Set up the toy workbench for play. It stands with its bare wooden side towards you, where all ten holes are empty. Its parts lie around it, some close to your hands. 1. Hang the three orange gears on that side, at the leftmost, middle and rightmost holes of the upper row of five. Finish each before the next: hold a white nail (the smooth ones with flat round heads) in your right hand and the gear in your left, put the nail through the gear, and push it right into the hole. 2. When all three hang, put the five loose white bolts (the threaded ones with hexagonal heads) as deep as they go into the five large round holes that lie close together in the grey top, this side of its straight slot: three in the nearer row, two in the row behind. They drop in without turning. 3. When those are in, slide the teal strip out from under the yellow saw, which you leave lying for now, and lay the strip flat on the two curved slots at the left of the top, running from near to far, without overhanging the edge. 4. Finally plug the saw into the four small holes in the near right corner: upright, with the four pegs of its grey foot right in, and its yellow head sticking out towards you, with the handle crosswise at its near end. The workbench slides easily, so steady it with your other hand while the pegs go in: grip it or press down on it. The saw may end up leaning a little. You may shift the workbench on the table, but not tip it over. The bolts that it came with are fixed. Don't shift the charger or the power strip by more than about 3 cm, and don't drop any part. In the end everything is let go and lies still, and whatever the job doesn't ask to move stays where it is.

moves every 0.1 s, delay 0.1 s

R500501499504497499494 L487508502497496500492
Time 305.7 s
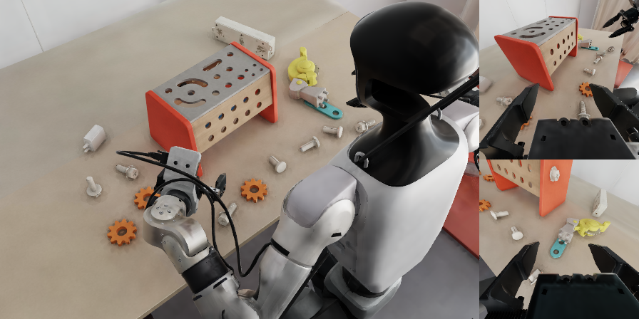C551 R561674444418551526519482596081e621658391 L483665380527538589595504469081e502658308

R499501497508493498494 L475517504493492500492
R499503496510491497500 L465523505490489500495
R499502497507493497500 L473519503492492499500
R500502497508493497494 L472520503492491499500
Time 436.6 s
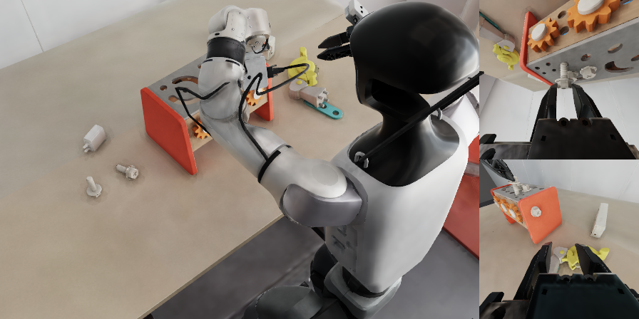C551 R544665464409540506511508599038e605634419 L498649437482582554404498471022e494621373

L501508498507500502490
L502502500505500503490
L502500501505500502490
L501502501505500502490
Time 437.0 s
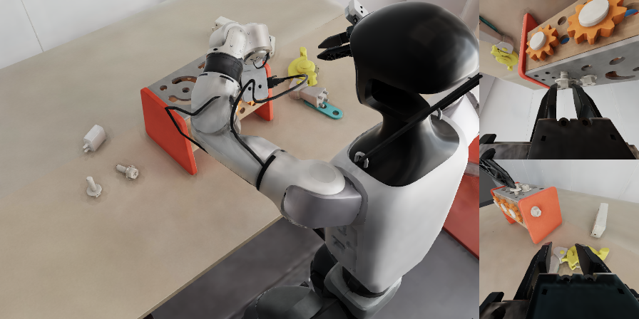C551 R544665464409540506511508599038e605634419 L499652436480579558405498470022e491625370

L501505500506501502490
L501504499507501503490
L501500500505500502514
L501498501503500501511
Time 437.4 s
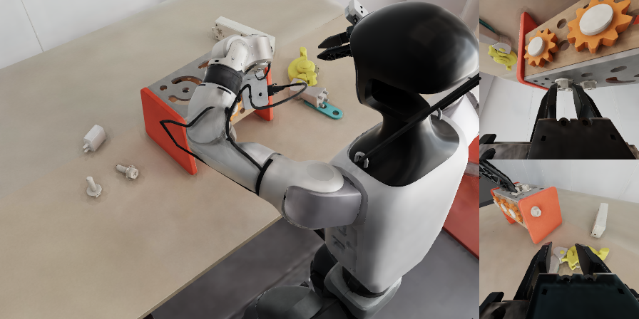C551 R544665464409540506511508599038e605634419 L499654435479575563404498471024e490628369

L501498502501500501508
L501498502
L501498502
L500498501
L500498501
L500498501
L500498501
L500498501
L501498501
L501499501
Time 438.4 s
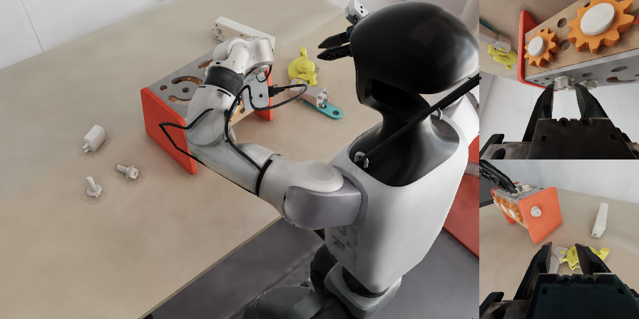C551 R544665464409540506511508599038e605634419 L499654436479575563405498470032e489629369

hold
hold
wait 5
L492483489499498499500
L484467479498496498500
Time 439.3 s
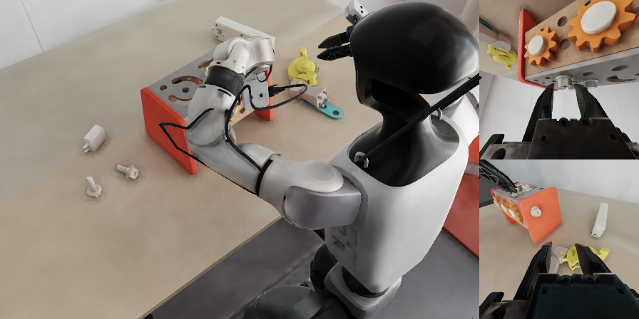C551 R544665464409540506511508599038e605634419 L498653436478574563405497470032e489628368

L476472471496495497500
L474489471495494496500
L470500471495493496500
L479502480496495497500
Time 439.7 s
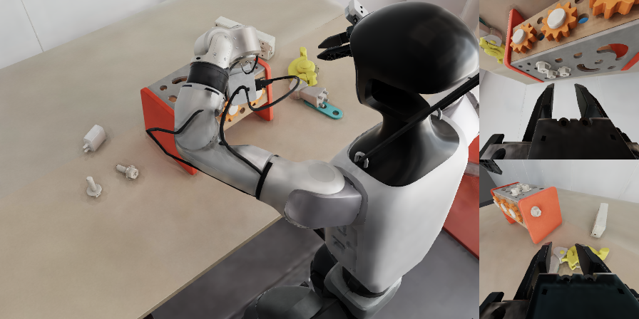C551 R544665464409540506511508599038e605634419 L488645426474577558408498461032e485623361

L479502480496496497506
L476503477495495497506
L467503472495492496500
L478504480496495497500
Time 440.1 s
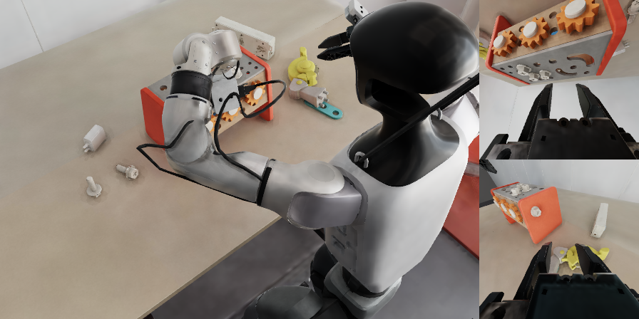C551 R544665464409540506511508599038e605634419 L479644418472580553410498455037e483622355

L477507480496494496500
L475509477496493495500
L468510472495490495500
L478508480496494496500
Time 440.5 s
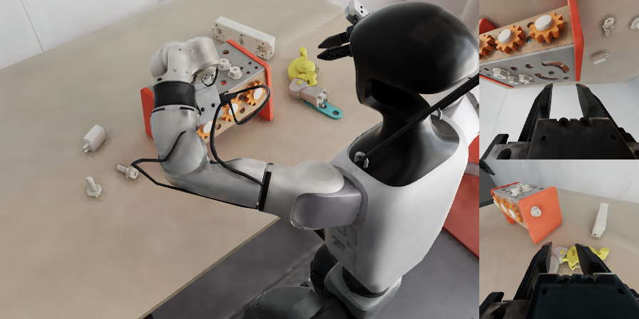C551 R544665464409540506511508599038e605634419 L470646410470583547415499448037e482622351

L479511481495493496500
L475516479495491495500
L468520474494488495500
L476516480495491496500
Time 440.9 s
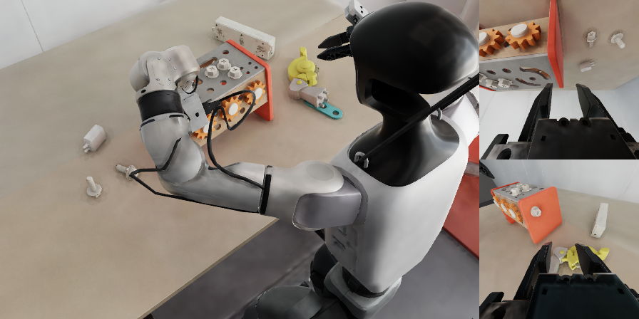C551 R544665464409540506511508599038e605634419 L462651404470587540420500440037e481622348

L480521484495491496500
L481528485495490495500
L477535483494488495500
L484525488496491496500
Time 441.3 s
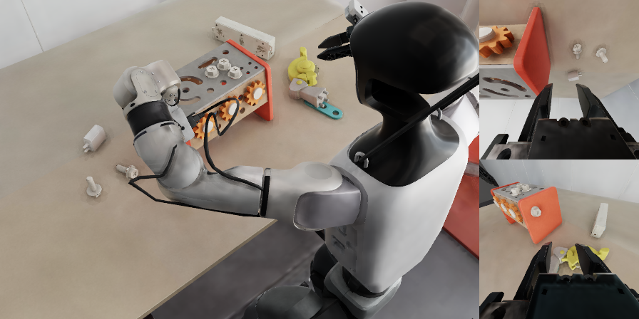C551 R544665464409540506511508599038e605634419 L455659399470590531427500431037e481625347

L487527491496491497500
L488533492496490496500
L487539492495489495500
L488529493496491497500
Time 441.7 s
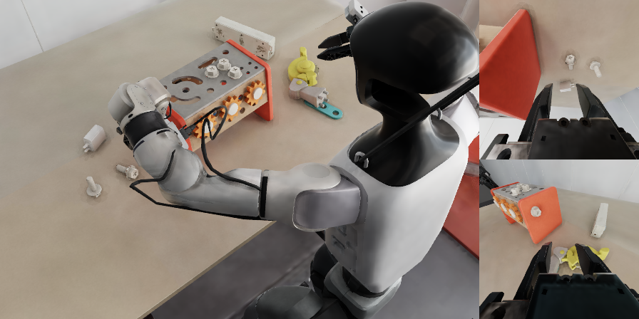C551 R544665464409540506511508599038e605634419 L451669396472593524435500424037e481628349

L491526494496492498500
L493525494496493498500
L494525494497493497500
L494520494497494498500
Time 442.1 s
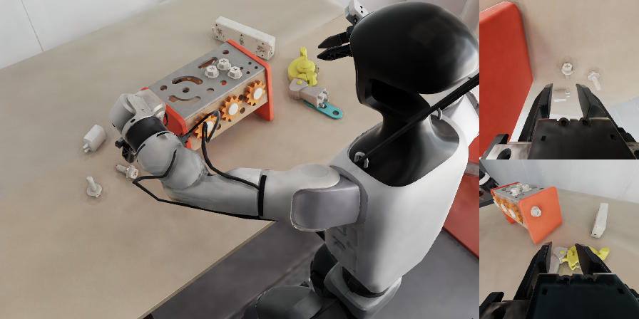C551 R544665464409540506511508599038e605634419 L449677396473594520441500419037e481631351

L495517494497495499500
L496515495497497499500
L496513494497497499500
L496512494497497499500
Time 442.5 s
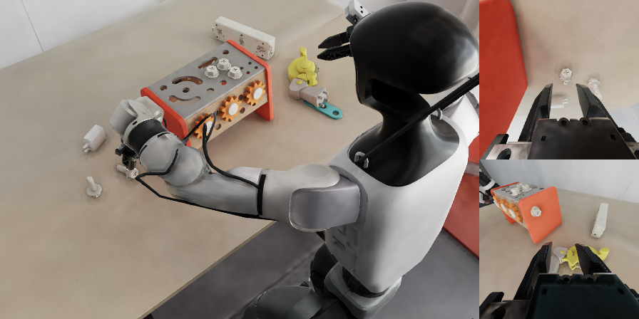C551 R544665464409540506511508599038e605634419 L448682395474595517445499417037e482633353

L496510496498497499500
L496510496498497500500
L497508496498498500500
L498504496
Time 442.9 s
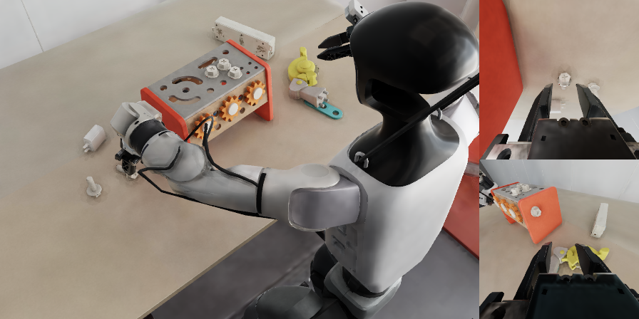C551 R544665464409540506511508599038e605634419 L447684395474595516447499415037e482633355

L498504495
L498502496
L498502496
L499502496
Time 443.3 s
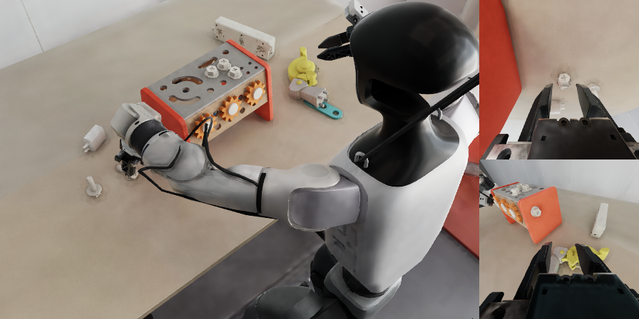C551 R544665464409540506511508599038e605634419 L447685395474595515447499415037e483633355

L500502497
L500501496
L500501496
L500502497
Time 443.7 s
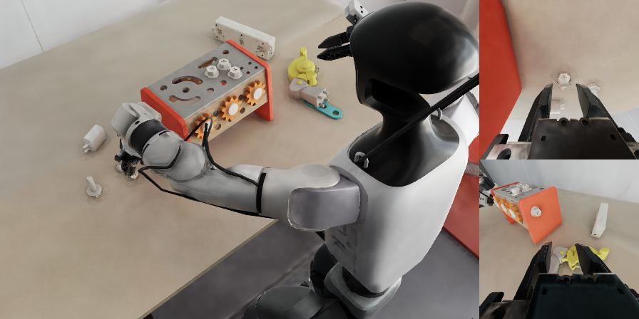C551 R544665464409540506511508599038e605634419 L447685395474595515447499415037e483633355

L499502496
L499502496
L499502496
L499502496
L498507498
L496511500499498500500
L496510500
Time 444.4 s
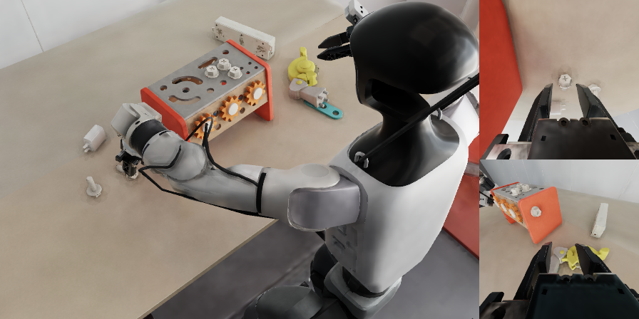C551 R544665464409540506511508599038e605634419 L448687396475596515447500415037e483633356

L494508498
L495508498
L496509499
L495509498
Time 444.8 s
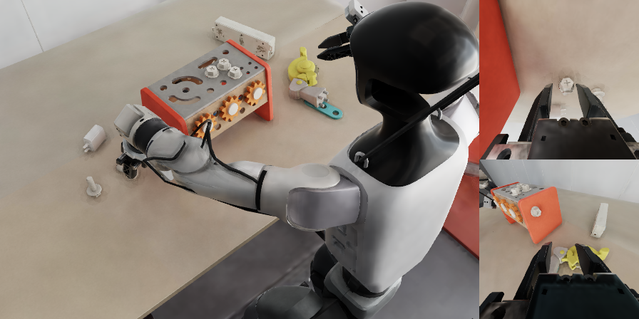C551 R544665464409540506511508599038e605634419 L447690396475596515448500414037e484634359

L494508498
L494508497
L494506496
L495503496
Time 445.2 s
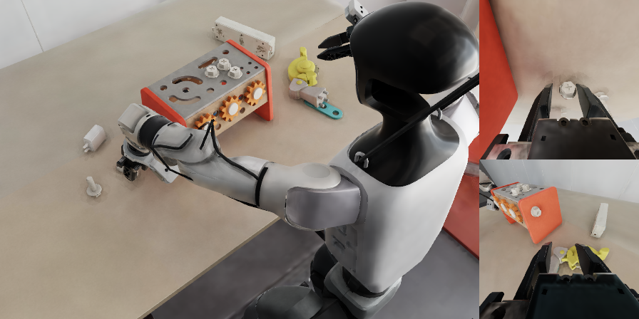C551 R544665464409540506511508599038e605634419 L446692397476596515448501414037e486634363

L495501496
L496500496
L496500496
L496499496
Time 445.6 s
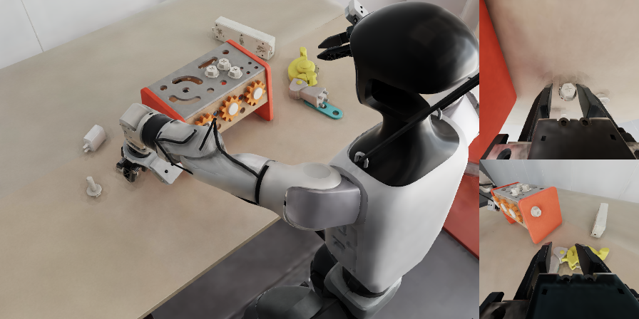C551 R544665464409540506511508599038e605634419 L446693397475596515449501414037e487634365

L497499497
L497499497
L497499497e498501496
L497499497e497501496
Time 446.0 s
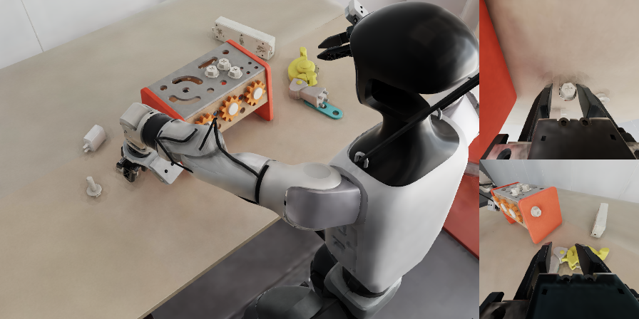C551 R544665464409540506511508599038e605634419 L446693397475596515448500414037e487634365

L498499497e497501495
L498500496e497501495
L498501496
L499501497
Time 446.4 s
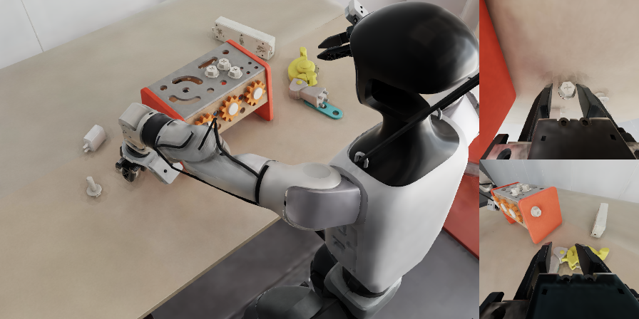C551 R544665464409540506511508599038e605634419 L446692397475596516449501414037e487634365

L499501497
L499501496
L499501496
L498502495498500501496
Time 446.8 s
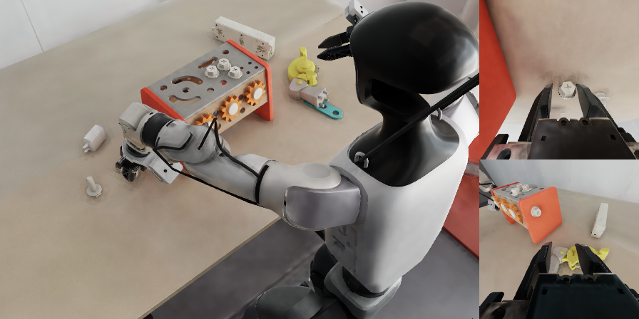C551 R544665464409540506511508599038e605634419 L446692397475596516449501414037e487634365

L497502493
L497501494498501501471
L497500496498501501473
L499501497498501501486
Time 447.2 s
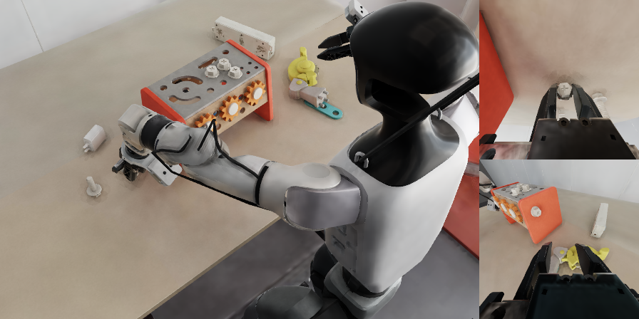C551 R544665464409540506511508599038e605634419 L445693396475596515449500414023e487634364

L498501496498500501486
L498500496498500501486
L498500496
L498501496
L498500497
L498500497
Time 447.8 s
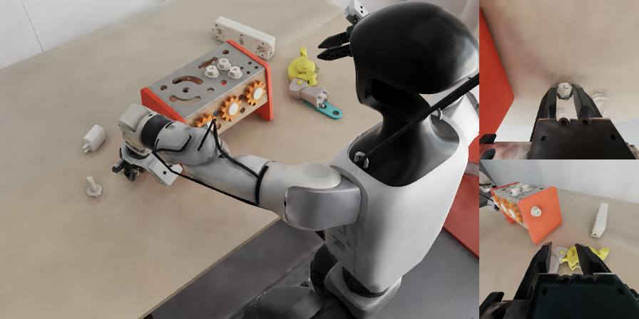C551 R544665464409540506511508599038e605634419 L445693396475596515449500414023e487634364

L498500496
L498501496
L498500496
L498500497
L498501496
L498500496
L498500497
L498501496
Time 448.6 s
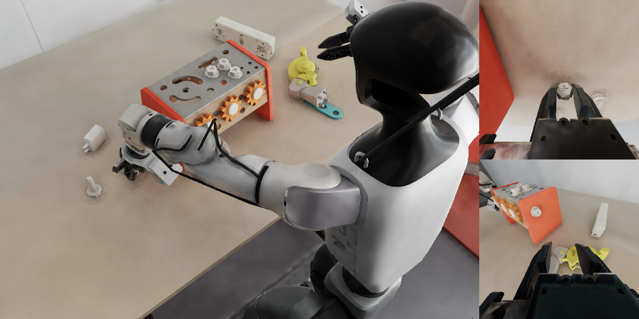C551 R544665464409540506511508599038e605634419 L445693396475596515449500414023e487634364

L498501496
L498501496
L500480496502497501490
L502458496506494500490
L508454500514492499490e482520449
L516457509521492499490
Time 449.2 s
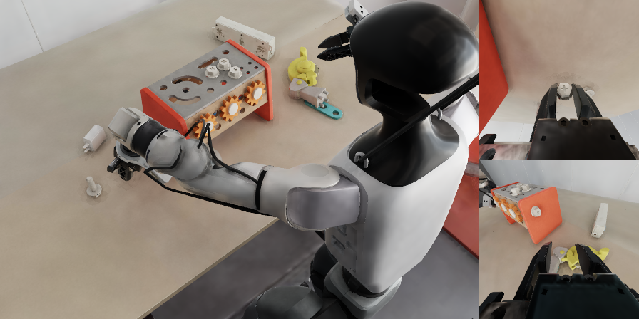C551 R544665464409540506511508599038e605634419 L445685392473595514456501410023e484637355

L515462514524490499490
L513465511524487499490
L511469507523487499490
L511471505522486499490
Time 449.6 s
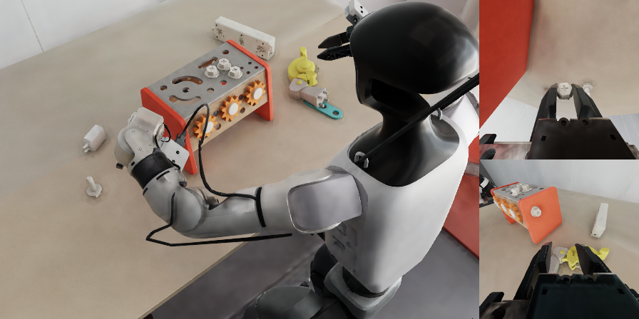C551 R544665464409540506511508599038e605634419 L450677394471590533469524408023e483646342

L510471504522486499490
L510472503522486499490e505510477
L511474502521486498490e505509479
L511474502521486498490
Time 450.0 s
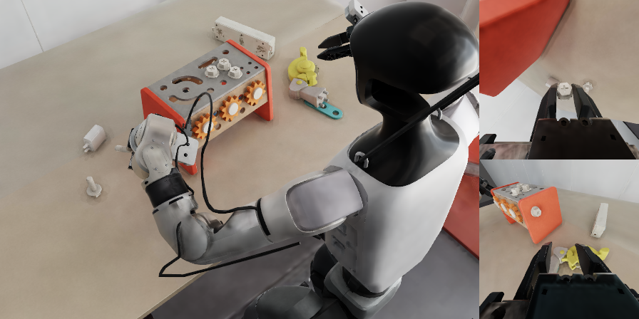C551 R544665464409540506511508599038e605634419 L453669394465581547486546412023e485652335

L512474505521486496490
L511476503520485496490
L510476502518484495490e505508497
L511478501516484493490e503504498
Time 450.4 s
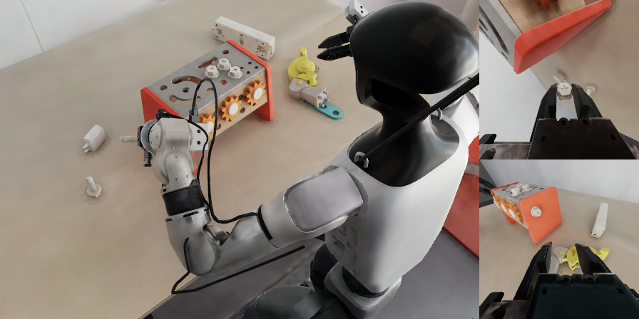C551 R544665464409540506511508599038e605634419 L457661397460569560504566425023e488656333

L512479503514485491490
L515484506514486488490
L515484508512487486490
L515485508510487485490e494491516
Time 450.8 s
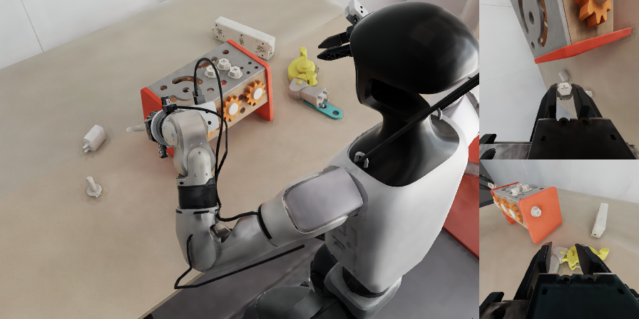C551 R544665464409540506511508599038e605634419 L462654399458564565525577441023e488656337

L515486509508488483490e488479512
L516490510507489481490
L518495513505492477490
L518497513503493476490
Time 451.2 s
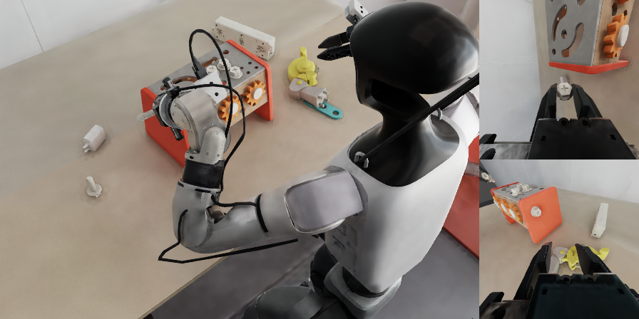C551 R544665464409540506511508599038e605634419 L467646404463564568547576455023e484649343

L516499513501493475490
L515500514500494475490
L513501514500495475490
L512500514499496475490
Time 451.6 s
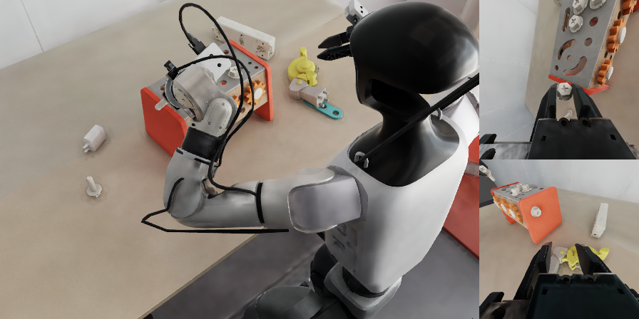C551 R544665464409540506511508599038e605634419 L472643409478569569569561461023e482640349

L513500515499497475490
L512498515499498475490
L512498515499498475490
L512496516499498476490
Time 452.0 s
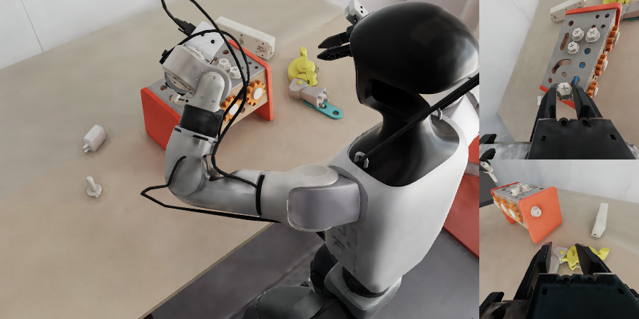C551 R544665464409540506511508599038e605634419 L477641415497573569585538463023e483635356

L512495516500498476490
L512495516500498476490
L511494516500498476490e505486511
L511492516500498476490e505485511
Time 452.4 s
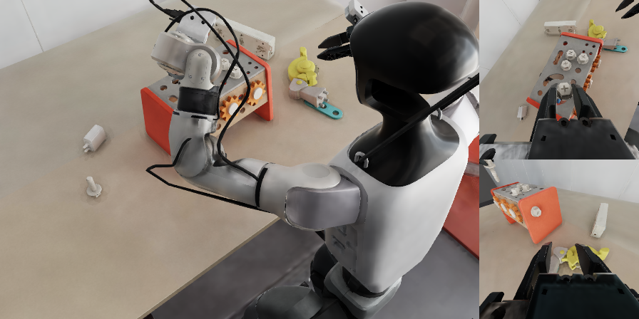C551 R544665464409540506511508599038e605634419 L481638422516570570593514465023e485632361

L508497510500499484490
L507502510499498485490
L507500510500499486490
L508500511500499485490
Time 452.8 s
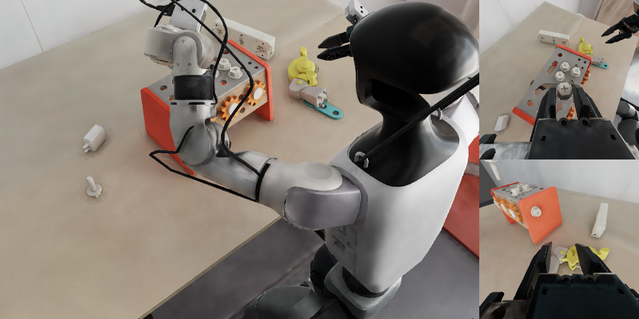C551 R544665464409540506511508599038e605634419 L484637426529565570594493467023e486629364

L504502506501499492490e499497499
L502505502501500497490e497500495
L502508500
L504510501
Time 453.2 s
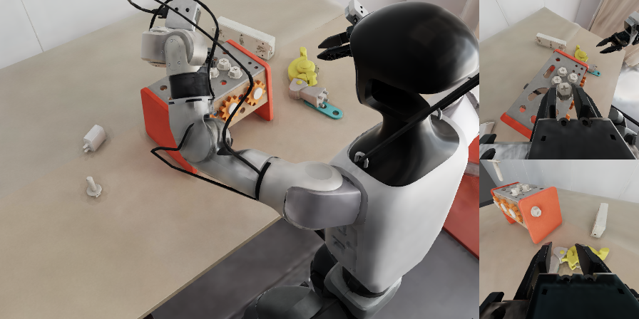C551 R544665464409540506511508599038e605634419 L485638427534561571594486468023e487629365

L502509500499500500490
L502507500
L501504500
hold
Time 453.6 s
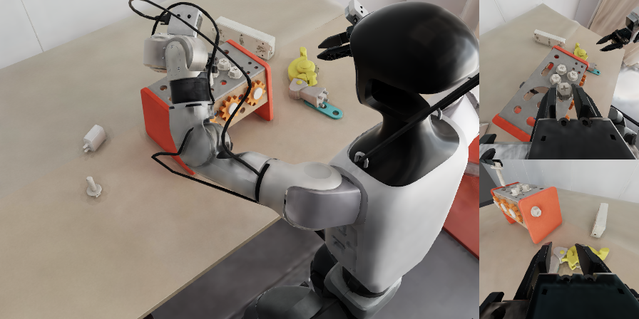C551 R544665464409540506511508599038e605634419 L485641427534562571594485468023e487631364

hold
hold
L501502500
L501504500
L500505500
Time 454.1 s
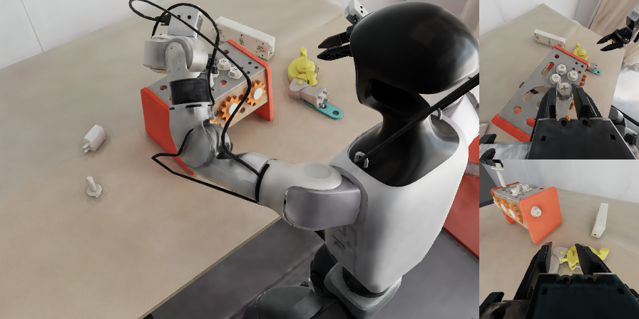C551 R544665464409540506511508599038e605634419 L485642427534562571594485468023e487631364

L500504500
L499504499
L500504499
L500504499
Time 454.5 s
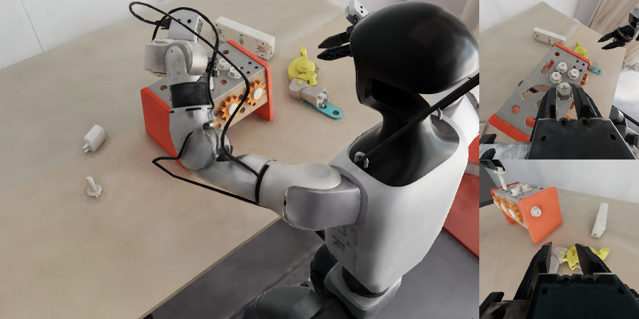C551 R544665464409540506511508599038e605634419 L485644427534562571594485468023e486633364

L499504500501500500490
L500504500
L500504500
L501503500e498499496
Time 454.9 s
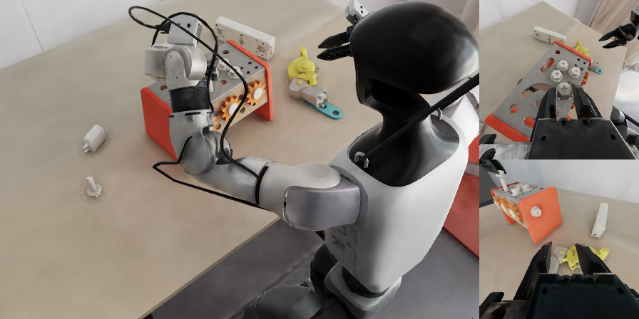C551 R544665464409540506511508599038e605634419 L485645426534561571594485468023e486634363

L500504500e498499497
L501505500
L500505502
L500504502
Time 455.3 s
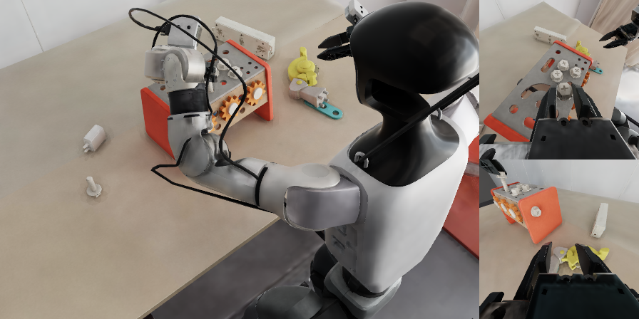C551 R544665464409540506511508599038e605634419 L485646427534561572594485468023e486634362

L499504502
L499505501
L499506501
L500506500
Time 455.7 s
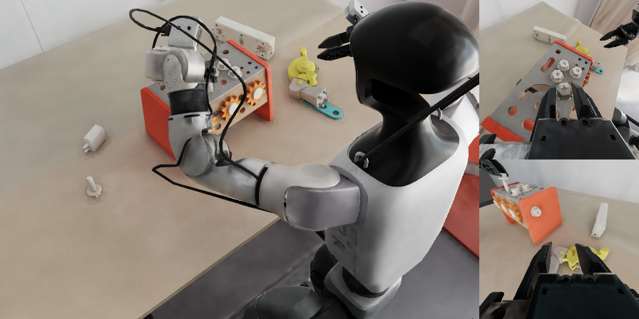C551 R544665464409540506511508599038e605634419 L485647427535561571593485468023e486635363

L500506499
L500504499
hold
hold
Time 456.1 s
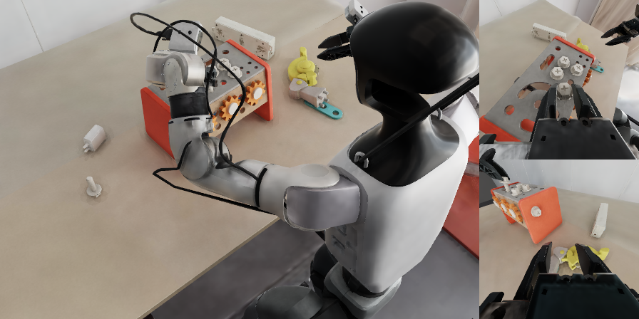C551 R544665464409540506511508599038e605634419 L485649427534561571593485468023e486636362

hold
hold
L500504499503500502490
L500507498505500503490
L501508498507500503490
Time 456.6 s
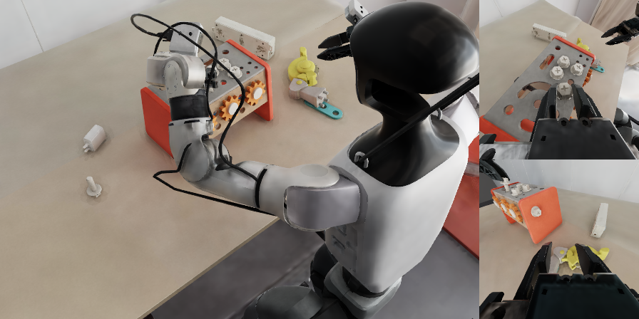C551 R544665464409540506511508599038e605634419 L485651426534561572594486468023e486638361

L501501500505500503490
L501501500505500503490
L501502500505500503490
L501505499506500503490
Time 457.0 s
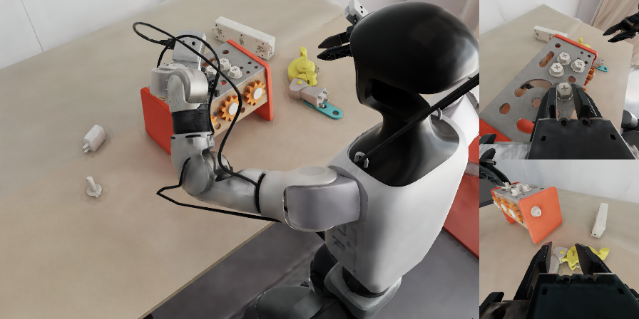C551 R544665464409540506511508599038e605634419 L486653426532558575594490468023e486643359

L502504499507501503490
L501501500505501503514
L501500500503501501511
L501500500501500500508
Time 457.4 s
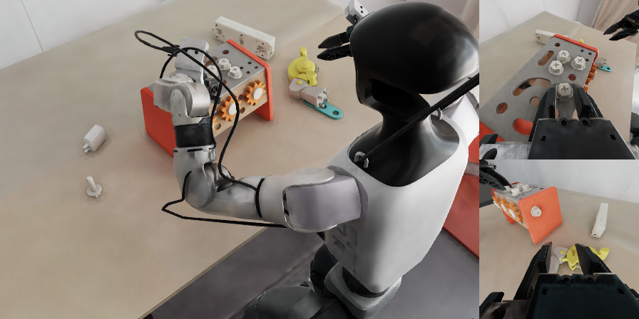C551 R544665464409540506511508599038e605634419 L486654425531554578594495467032e487647357

hold
hold
hold
hold
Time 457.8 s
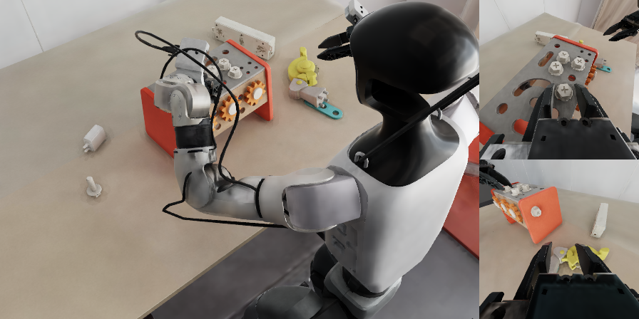C551 R544665464409540506511508599038e605634419 L486654425531553579594495467032e486647356

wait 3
L489486490502496500500
L478472480504492500500
L469476474506488499500
L468488475507487498500
L471498479507488498500
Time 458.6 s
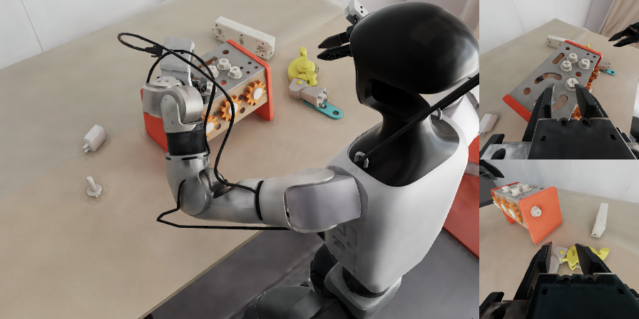C551 R544665464409540506511508599038e605634419 L477648418521549585598496479032e485647351

L469500479508487500500
L466501478509486501500
L468500479508486502500
L467503480507485502500
